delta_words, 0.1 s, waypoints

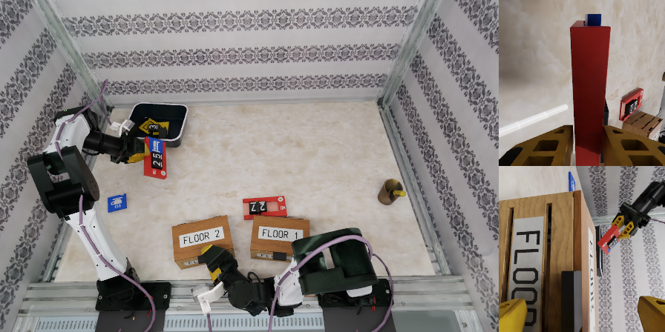R -134 804 245, -73 17 66, -6 -98 19, 71. L -356 760 563, 71 69 17, 69 -72 4, 16. Camera 893, -2 83 56, 100 3 0

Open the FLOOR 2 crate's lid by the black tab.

R up 4 near 1 tipaway 0 close 1 L right 0 tipaway 0 close 16
